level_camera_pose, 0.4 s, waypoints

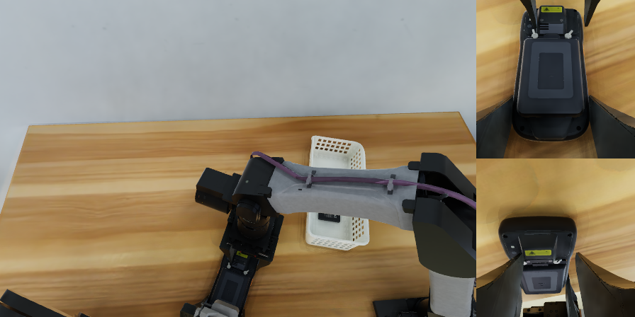R 45 688 188, 3 100 -4, 95 -4 -31, 52. L 4 707 99, 32 30 90, 94 -1 -34, 72. Camera 725, 4 85 53, 100 -4 0
R511672297503600496595496469052 L501677275532530590594499466072

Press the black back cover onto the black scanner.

R510673299501600496595498468052 L499678275531531590595500468030
